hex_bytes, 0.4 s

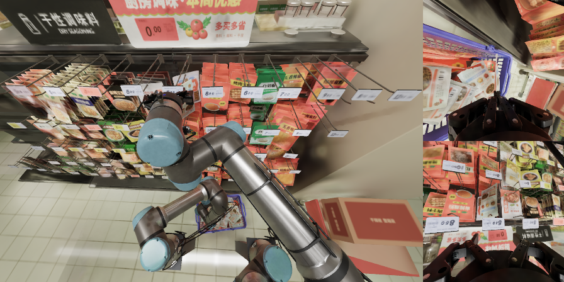R -147 299 412, -18 32 93, -98 -4 -18, 88. L 122 1491 228, 66 75 -8, 74 -63 25, 2. Camera 1854, -2 83 56, 100 2 0

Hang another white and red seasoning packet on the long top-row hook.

80080080080080080000075C8AC6608047F8800FFF
